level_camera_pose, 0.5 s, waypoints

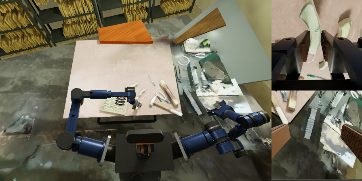R 533 984 388, -2 81 59, 78 -36 52, 74. L 15 1268 511, 16 94 29, -88 0 47, 17. Camera 1332, 0 89 46, 100 0 0
R633746347498581559578464552074 L504817378516594529412500547017

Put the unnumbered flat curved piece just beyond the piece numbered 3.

L507816410518595526417500556000
